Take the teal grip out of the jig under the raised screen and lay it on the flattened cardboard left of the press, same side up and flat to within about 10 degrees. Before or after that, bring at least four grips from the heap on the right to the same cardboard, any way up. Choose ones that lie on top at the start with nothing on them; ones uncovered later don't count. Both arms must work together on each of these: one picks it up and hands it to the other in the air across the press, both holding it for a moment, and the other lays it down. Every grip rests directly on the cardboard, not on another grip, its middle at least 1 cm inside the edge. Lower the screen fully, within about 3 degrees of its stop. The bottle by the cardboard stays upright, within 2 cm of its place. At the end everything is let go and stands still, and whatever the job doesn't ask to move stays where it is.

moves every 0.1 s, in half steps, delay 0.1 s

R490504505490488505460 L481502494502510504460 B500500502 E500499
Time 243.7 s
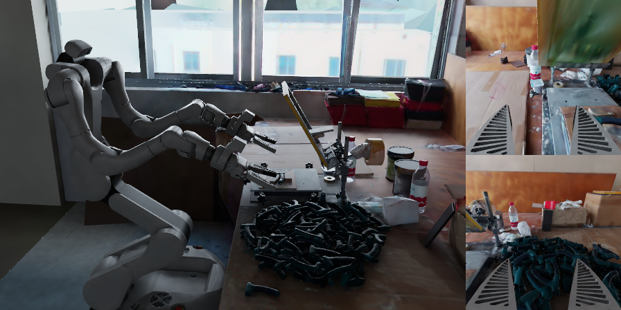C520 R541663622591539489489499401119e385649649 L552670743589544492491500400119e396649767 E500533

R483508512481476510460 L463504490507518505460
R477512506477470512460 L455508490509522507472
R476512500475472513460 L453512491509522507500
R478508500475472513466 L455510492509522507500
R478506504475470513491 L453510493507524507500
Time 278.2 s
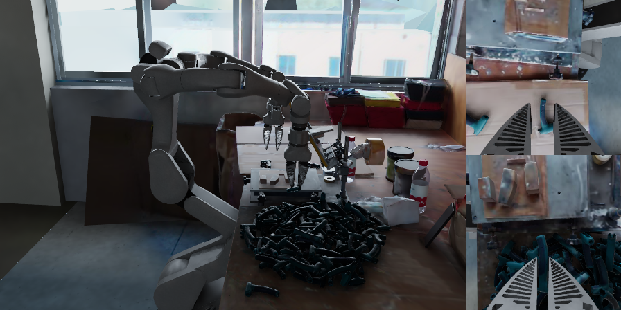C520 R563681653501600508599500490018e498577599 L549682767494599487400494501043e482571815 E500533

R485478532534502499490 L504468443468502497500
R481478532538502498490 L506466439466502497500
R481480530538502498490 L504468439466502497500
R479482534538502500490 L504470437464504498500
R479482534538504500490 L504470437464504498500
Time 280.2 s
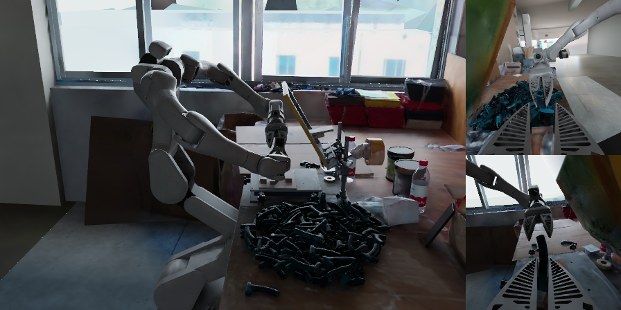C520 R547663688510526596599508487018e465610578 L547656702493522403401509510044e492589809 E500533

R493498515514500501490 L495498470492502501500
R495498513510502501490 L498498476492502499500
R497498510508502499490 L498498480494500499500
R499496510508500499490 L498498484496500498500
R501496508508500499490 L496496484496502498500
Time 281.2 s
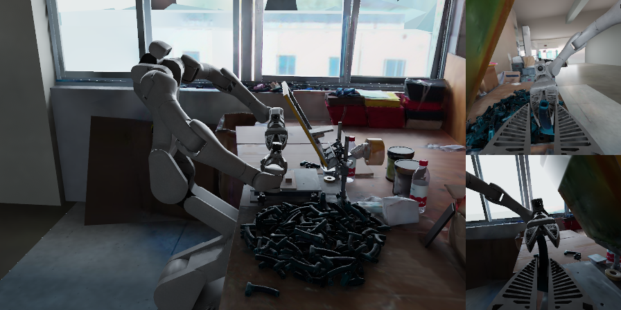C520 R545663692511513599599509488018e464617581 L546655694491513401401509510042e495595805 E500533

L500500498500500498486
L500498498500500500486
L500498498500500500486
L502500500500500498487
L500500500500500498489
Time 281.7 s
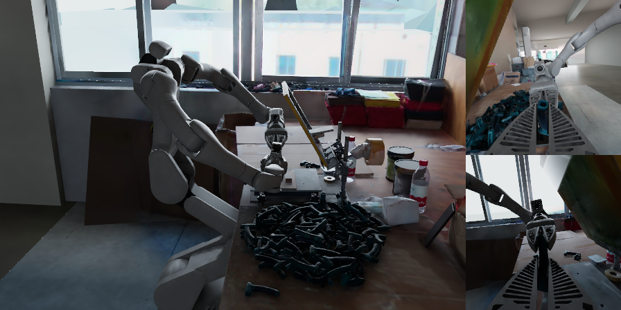C520 R545662692511512599599509488018e464617581 L546655693491512401401510510019e495595804 E500533

L500500500500500500490
L500500500500500500493
R500500500500500500515 L500500500500500500493
R500500500500500500515
R498500480492502505513 L509504527508498499490
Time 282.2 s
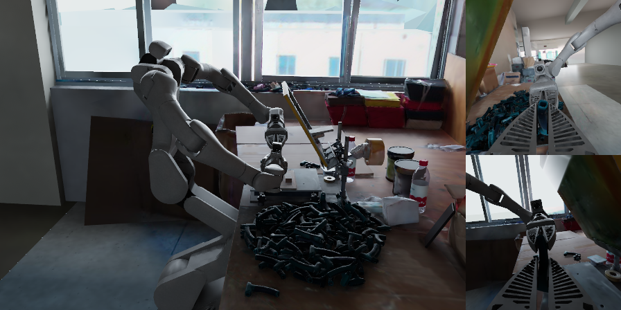C520 R546662692511512599599509488024e464616581 L546654693491512401401510510018e495594805 E500533

R494498460487506509500 L520510556518496498490
R495498454485508510500 L522508562520496498490
R496500456481508510500 L522506564522496498490
R496502456477510512500 L523508568528494497490
R498498462481510512500 L522504560524494496490
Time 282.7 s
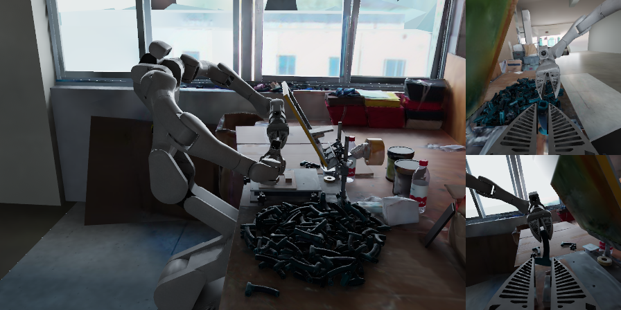C520 R544662684515524596597516481031e458609575 L550657706494528404401510509018e491588809 E500533

R498500460481510512500 L524502560524494496490
R496504456477510512500 L523508566526494497490
R496502460479508510500 L522502560524496498490
R496500462481508510500 L522504560524496496490
R496502458479510512500 L522508564526494495490
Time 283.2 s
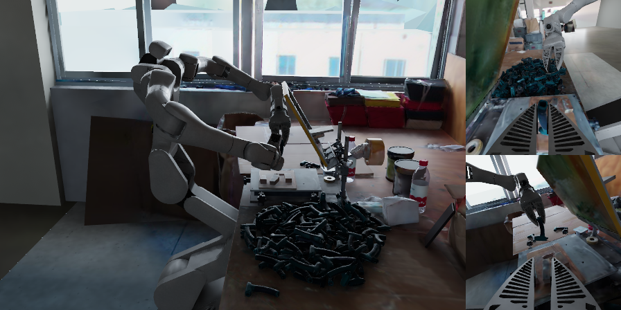C520 R543663676519541589593522470031e452600570 L555660721499548412401510507018e485579814 E500533

R498498462481510510500 L520506558524494498490
R498498462481510510500 L520506558524494498490
R496500458479510512500 L522508564526494497490
R496498462481510512500 L520506556522496498490
R498498464481510512500 L520508556524496498490
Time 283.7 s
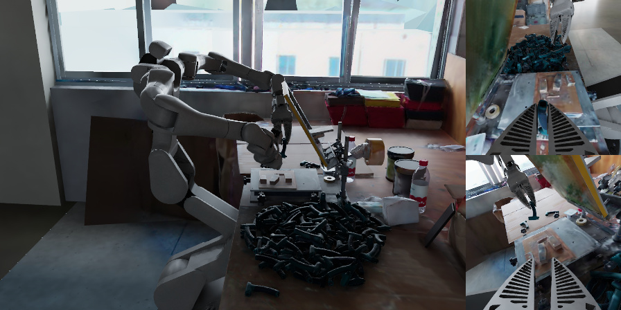C520 R542664666520558579587526459031e448595569 L561664737505567426401511504018e480574816 E500533

R496500460479510512500 L520514564528494497490
R496498464481508510500 L517508555524496496490
R494500464481508510500 L517510555522496496490
R494502460479510512500 L518516562526494497490
R495502466481508512500 L518514557524494498490
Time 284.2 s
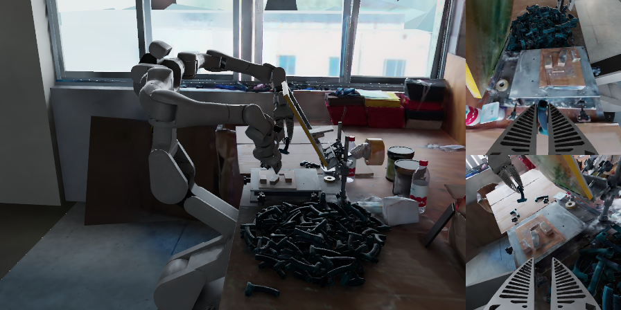C520 R540665657520572567581527447031e450591568 L566668752509581443401513503018e478571817 E500533

R495502466481508510500 L517512553522496498490
R494504460479510512500 L518518562526496497490
R495504466481508510500 L515516553524496498490
R497506466481508510500 L515516549524496498490
R496510462477510512500 L516522557526494497490
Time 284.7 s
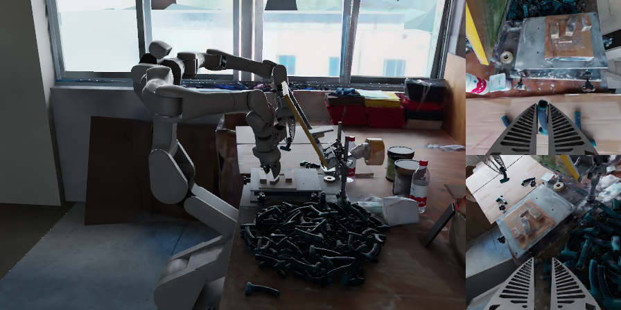C520 R539666649516584552573526437031e456588569 L570673767514592462401515501018e478569817 E500533

R496508464481508512500 L513522549522496498490
R497510466481506512500 L513526549522496500490
R496514462477510512500 L516532555526496497490
R497512468481508510500 L511528547524496498490
R497516468481508510500 L509534545524496500490
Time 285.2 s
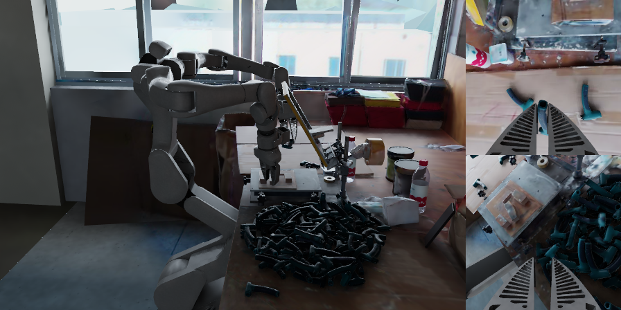C520 R537670641510593536565522427031e465585572 L574679782518597484402518500018e481570816 E500533

R495522466479510512500 L509542551526494499490
R493520471481506512500e540468520 L508538541522496498490
R495522472479506512500e542460522 L506544538524496498490
R514510475479508508500 L504552540526496499490e534506481
R512512477481508508500 L501550534524496500490e536506478
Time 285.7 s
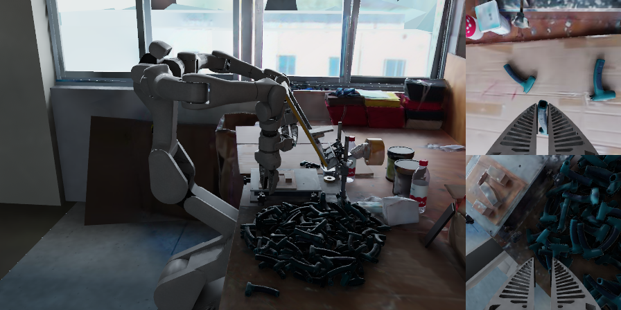C520 R535676634501598520556516419031e474580576 L576690795519598507402519500018e485572813 E500533

R502522476487504507500 L514528523516498496490
R500524478492500503500e509478507 L507526513508498497490
R494526480e500476500 L497530514
R511506489498500498500 L495528515504500502490
R507506491 L495524511504500502490
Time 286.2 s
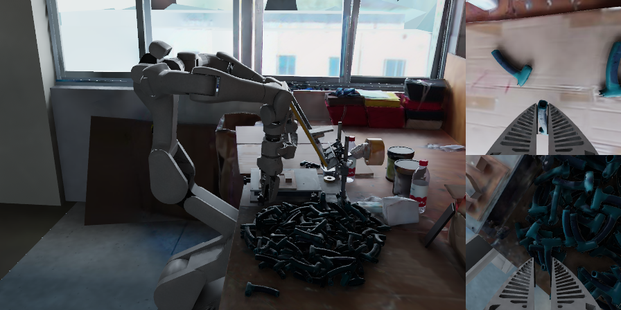C520 R535682629497599512553512416031e479576580 L578697800521596517402521500018e491574810 E500533

R501510490 L499520506
R497512490e502478502 L499516506504500500490
R497514490498502500500e502472504 L497516506
R514498495 L496514504
R508500495498500498500 L497514506502500502490e511498491
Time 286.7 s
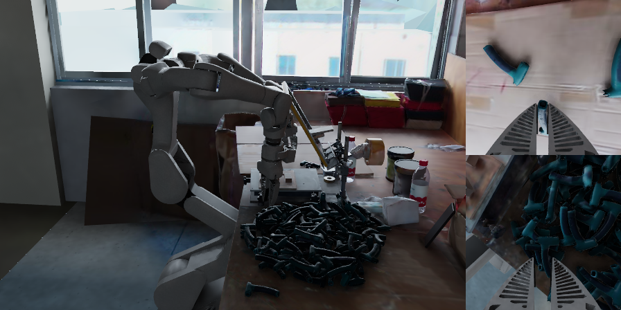C520 R535685628497599512552512416031e479573580 L578701801521596519402521500018e492576809 E500533

R499506492 L496512504e511496491
R499504494e505484506 L506498497
R497504494e505484506 L504498498
R508492499
R502494502
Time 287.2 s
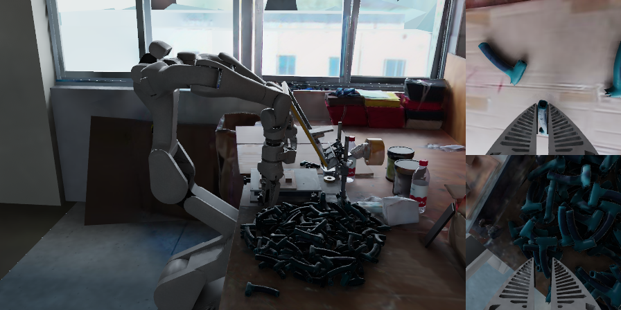C520 R535686627497599511552511415031e480571580 L577703802521596520402521501018e493575808 E500533

R498498498
hold
hold
hold
hold
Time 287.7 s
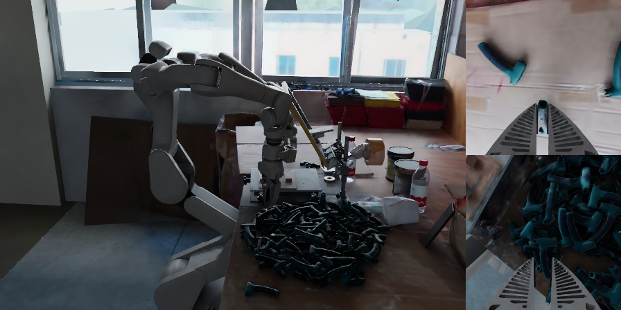C520 R536686627497599511552511415031e480571580 L577703802520596520402521500018e493575808 E500533

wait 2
R498530502498496500500 L500500500502500500519
R498558504498494498500 L500500500502500500519
R495562509 L500498500500500500515
R495548507
R498532504
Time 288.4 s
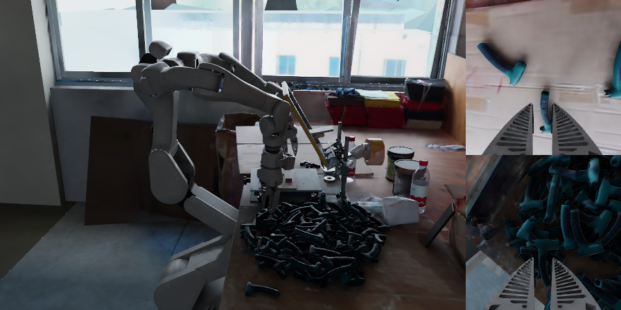C520 R535694628498599510555509417031e481574581 L577703802520596520402520500034e494575808 E500533

R500522502
R502514500
R502508498e502490502
R502506498500500500493e502486502
R506498501500500498493
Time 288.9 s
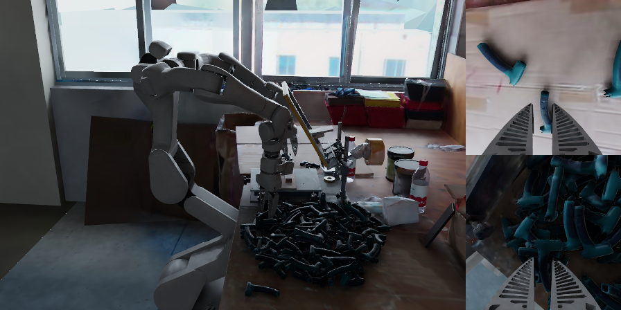C520 R534698628497599510555510417030e481575581 L577703802520596520402520500034e493575808 E500533

R506498501500500498486
R504500504502500498487
R502480504502500500489 L500468500
R502460502500500500490 L500438500
R502422500500500500494 L504406502
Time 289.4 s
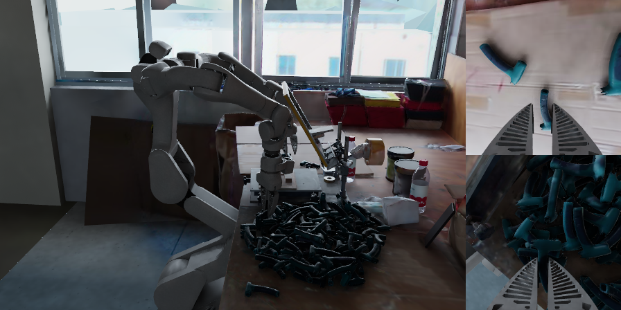C520 R535696628498599510555510417017e481573581 L577699802520596521402520501034e492574809 E500533

R504396500500500498494 L504386502
R506428499500500498494 L508424501
R506474497e498478502 L508472499e496480500
R500496498 Le502490498
L508494497
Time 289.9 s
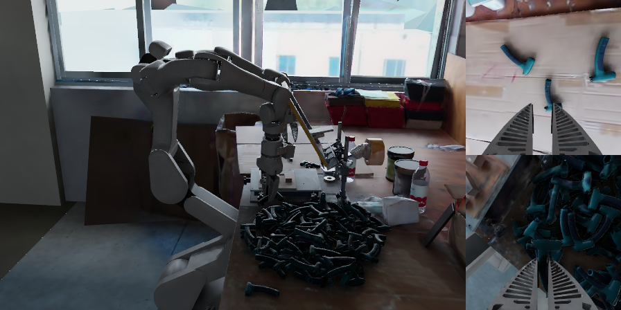C520 R535682628498599510555509417017e479566581 L577684802520596521402520501034e488567811 E500533

L504498500
hold
hold
hold
hold
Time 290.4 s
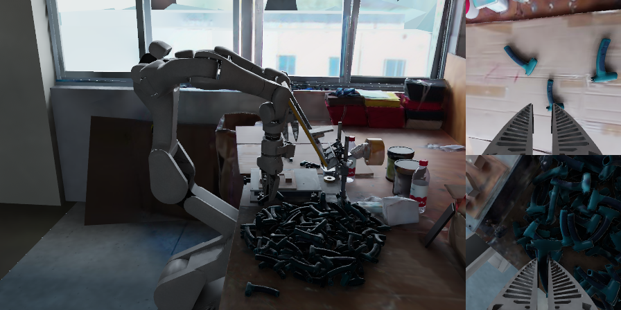C520 R535682628498599510555509417017e479566581 L577683802520596520402521501034e488567812 E500533

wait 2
R508492515508496495490 L485500471492502501511
R515484531513494493490 L472498444484504502511
R519482530513494491490 L475494446484504500506
R519482530517492488490 L476494444478504500500
R520480536521490488490e466506477 L473494434470506501500
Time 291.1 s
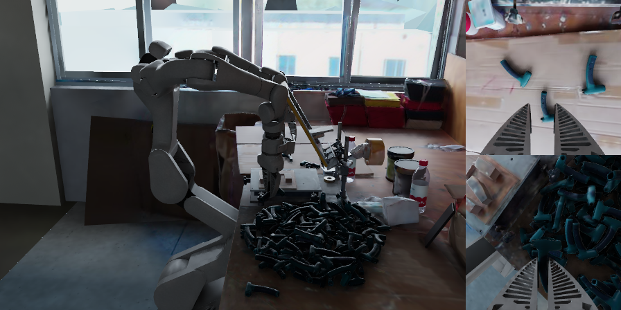C520 R537679633502598518559514420017e477567579 L572683793520598510402520500044e484567814 E500533

R515484529517494490490e472502483 L479494454478506500500
R513486525517494488490 L479494454478506500500
R515484533521492486490 L476494436472508501500
R511488527517494490490 L481494452478506502500
R509488527517494490490 L479496452476506502500
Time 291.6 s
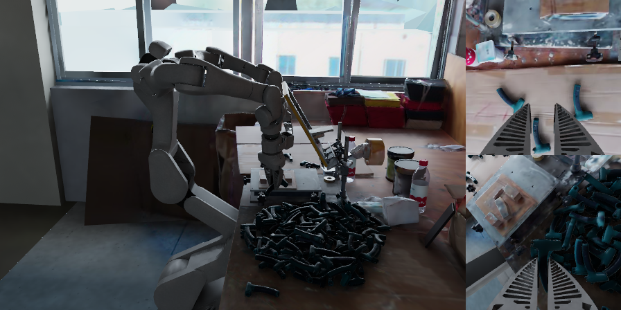C520 R541675641510593535566520427017e469569574 L567682778518597487402518501044e477567817 E500533

R509488533519490488490 L476496440472506501500
R507492527517492490490 L482496456478504500500
R505494528517494492490 L505470449477506494500
R505492534521492490490 L502468436472508497500
R505496528515494490490 L499476450478506498500
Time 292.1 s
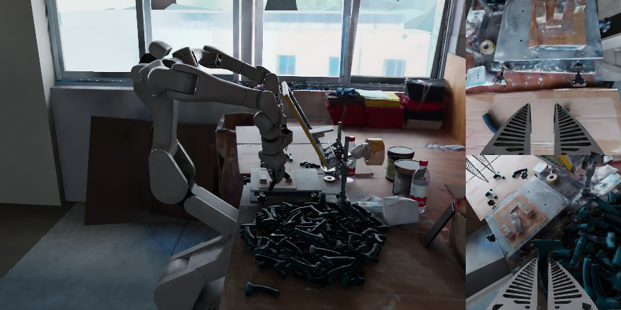C520 R544671649515585550573525436017e463574571 L560683764514593465401516503044e474567818 E500533

R503496528517494490490 L491488451478504498500
R504494536521490490490 L482492438470506501500
R501498528517494492490 L495482450476506498500
R503498526515494490490 L491492451478506500500
R503496534519492488490 L482496436472508503500
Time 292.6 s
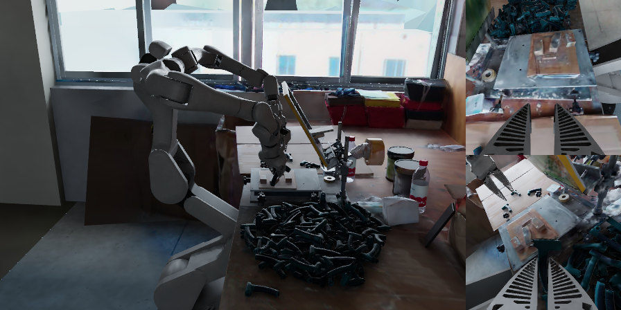C520 R545669657519575564579527445017e458579570 L557679751512583445401516503044e475567818 E500533

R501498528515494492490 L481500450478508502500
R499502526515494492490 L481500450478506502500
R501498534521490488490 L480496436472506503500
R501500526517492492490 L481500450478506502500
R499502526515494492490 L481502448480508502500
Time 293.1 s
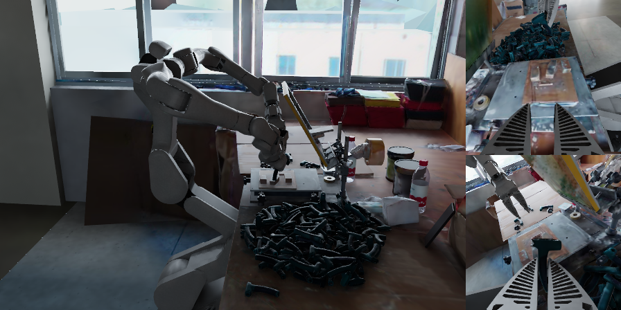C520 R546666666520561577586527456017e457583569 L553677736507568427401516505044e481570816 E500533

R502498536519492488490 L481496434472508503500
R499500530515492490490e515508505 L483498445478508502500
R497502530515492490490e519510506 L481504448478508502500e547524469
R502494538521490488490 L483494433472508503500e555534462
R499498532517492492490 L483498447478508502500
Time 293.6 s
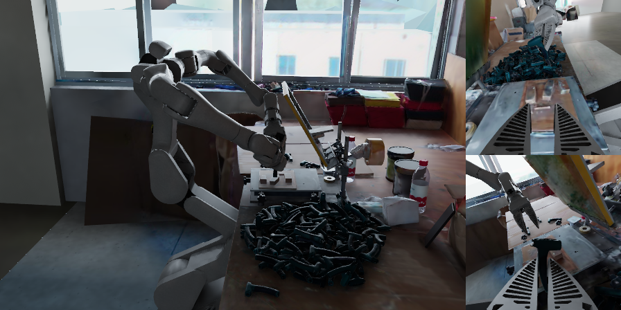C520 R546664674519547586591525466017e459587570 L551675722503551414401515506044e491576810 E500533

R495504533515492492490 L480500444478508502500
R498498540521492488490 L481498434472508503500
R495502533517494492490 L479502446478508502500
R491508533515492492490 L474506444478510504500
R495500535517492490490 L482496439474508503500
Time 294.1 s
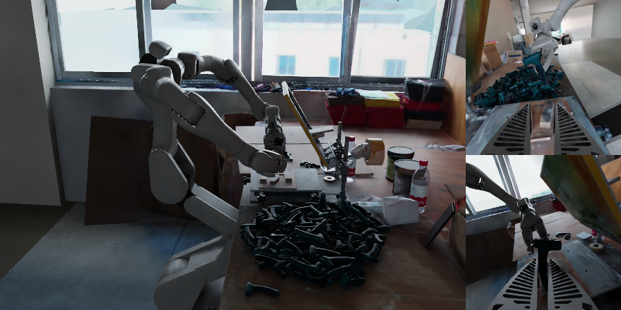C520 R546663682517531594595521476017e464594573 L548673708497532405402516508044e500587801 E500533

R493504533517492492490 L478504444478508502500
R493506527514494495490 L479506454486506503500
R494506523510494495490 L486502461490504503500
R496502519508496495490 L491498469492504501500
R497502514508498497490 L491498475494504501500
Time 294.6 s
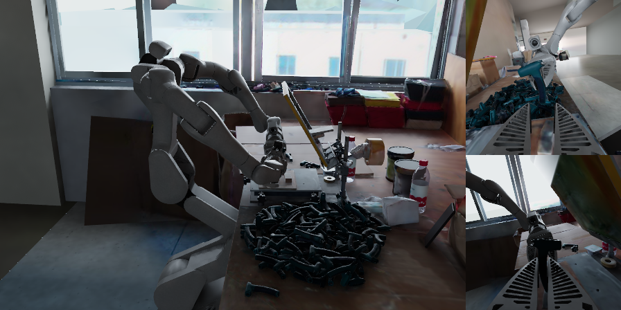C520 R546663689513519597597517484017e469601577 L546672696493517402402515510044e505598793 E500533

R497502510506498497490 L492498479
R499504508504498498490 L494496482496502500500
R499500508504498498490 L494496484e496514498
R499500508504498500490 L494498484496502498500e496514498
R499500508504498500490 L491504489
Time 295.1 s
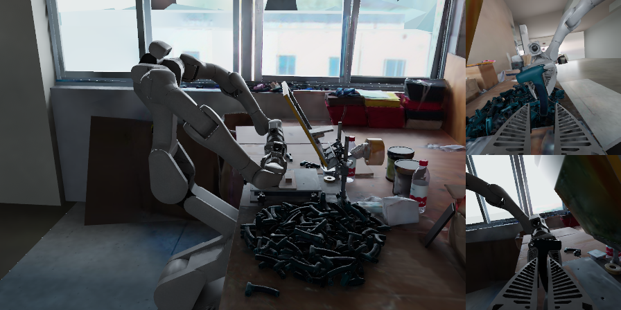C520 R545662691511514598598515487017e471604579 L546671692492514401402516510044e506600790 E500533

R501502508504498498490 L491504489496502500500
R501502506 L495498492496500500493
L496500496498500500493
L496498498500500500486
L496500500500502500486
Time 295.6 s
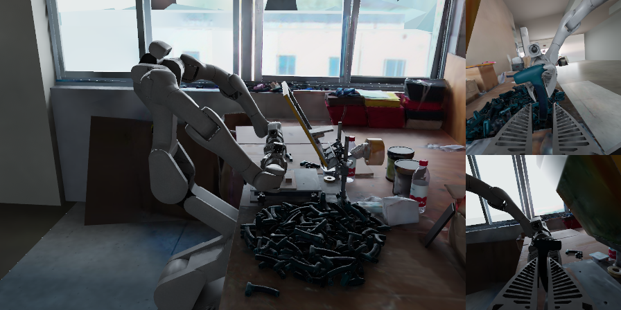C520 R545663692510512599598515488017e472606581 L545671690492512401402516510034e506602790 E500533

L496500502500502500486
L500498500500500500487
L498498500500500500489
L498500500500502500490
L498500500500502500494
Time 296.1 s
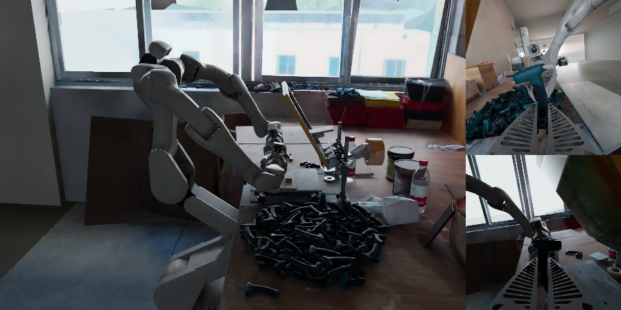C520 R545662692510512599598514488017e472606581 L545671690492512401402515510016e506602790 E500533

L498500498500500500494
L498500498500500500494
hold
hold
hold
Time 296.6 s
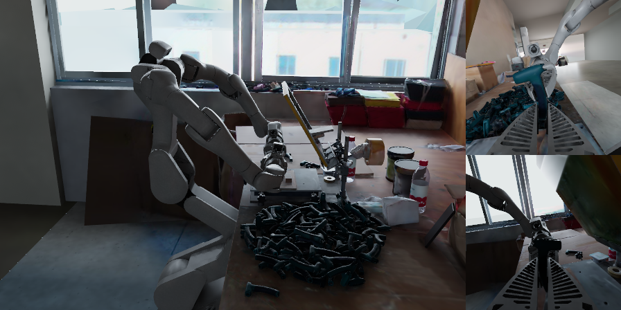C520 R545662692510512599598515488017e472606581 L545671690492512401402515510016e506602790 E500533

R500500500500500500517
R500500498500500500517
R501498470490506501514 L509500529510500501490
R502498440482510502500 L522502558520496500490
R506492441484510502500 L528498556518494498490
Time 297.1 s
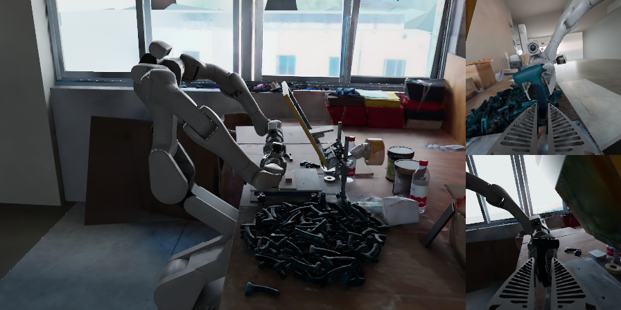C520 R545663689512516598598515485031e470604578 L545672693490517402402514512016e505599792 E500533

R514490440480512502500 L532494557522494500490
R512496435472516503500 L529500567530494501490
R515490448478512500500 L531492551522494498490
R519488448478512500500 L533490551522494498490
R518498438472516503500 L529502565528494499490
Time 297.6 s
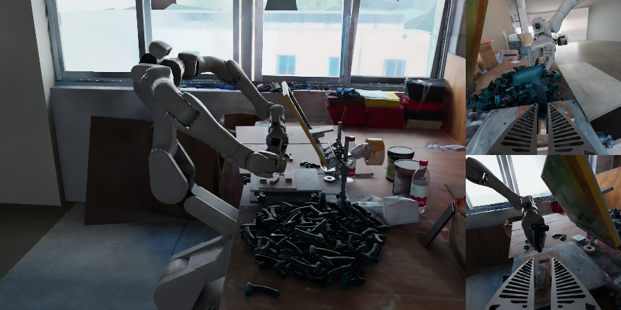C520 R547663676521535591595513473031e459592571 L549673706493537407401512512016e501585801 E500533

R515492450480512502500 L529494551522494498490e471462529
R519490450478512502500 L529492551522494500490e471464527
R518502440470514503500 L525504566528494501490
R517494452478512500500 L523500552522494500490
R517494452480512502500 L525498550522496500490
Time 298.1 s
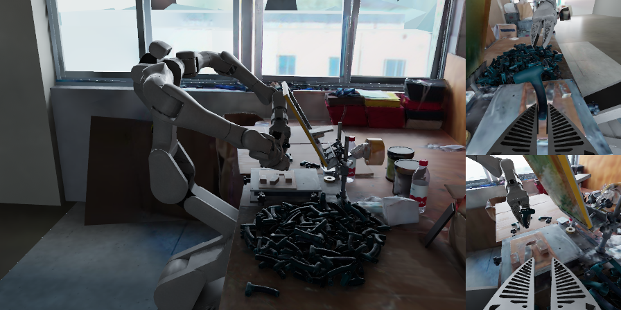C520 R550664662530554579591509460031e450586568 L554674720495557418401509512016e495574807 E500533

R518502438472516505500 L522506564528496501490
R515498452478512502500 L523500548522496500490
R518496454478512500500 L523500548522494498490
R520502442472514503500 L522510564528494499490
R516498454478510502500 L521502548520496500490
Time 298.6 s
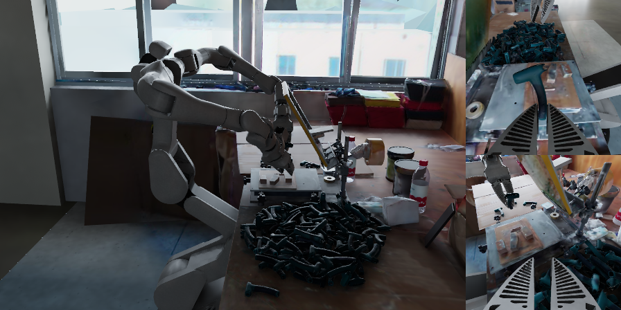C520 R554665650536570562585502448031e447583568 L558676734497573432401506511016e493567808 E500533

R520496454478510502500 L521504548522496500490
R523500443472514503500e526456503 L520514564530496501490
R518496458478510502500e522458502 L519506546522496500490
R524488455476510500500 L518506544522496500490
R524498441470514503500 L518516562528496499490
